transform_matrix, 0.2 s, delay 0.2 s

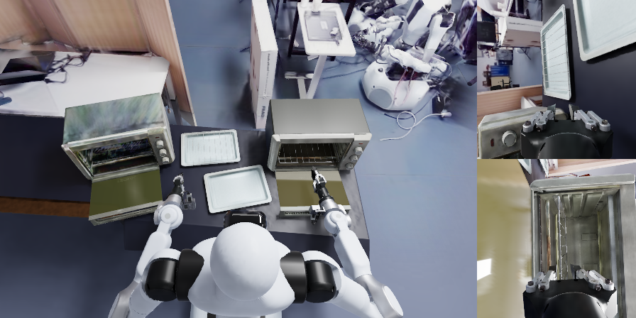R 554 -366 108, 98 17 -13, 13 1 99, 27. L 499 274 122, 87 2 -50, -50 -1 -87, 27. Camera -140 24 1312, 53 -1 -85, 1 -100 2
right matrix: -0.171 0.129 0.977 0.554 0.985 0.005 0.171 -0.366 0.017 0.992 -0.128 0.108; gripper: 0.027
left matrix: 0.019 -0.495 0.869 0.499 -1.000 -0.011 0.015 0.274 0.002 -0.869 -0.495 0.122; gripper: 0.027

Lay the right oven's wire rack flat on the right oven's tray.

right matrix: -0.174 0.128 0.976 0.578 0.985 0.010 0.174 -0.360 0.012 0.992 -0.128 0.103
left matrix: 0.019 -0.496 0.868 0.499 -1.000 -0.011 0.015 0.274 0.002 -0.869 -0.496 0.121
